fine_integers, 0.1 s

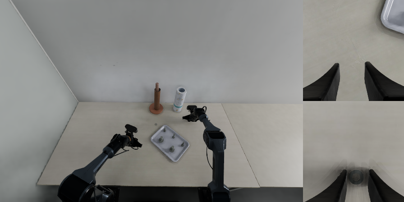R 542 -295 14, 32 0 -95, 0 -100 0, 27. L 299 165 135, 41 -18 -89, -40 -92 0, 32. Camera -61 43 952, 66 0 -75, 0 -100 0
54150,-29535,1387,30978,8,5125,2701,29855,16502,13527,29076,-6036,6903,3208

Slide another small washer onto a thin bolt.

53995,-29405,1089,31000,5,4993,1552,29862,16531,13518,29091,-6047,6885,3266
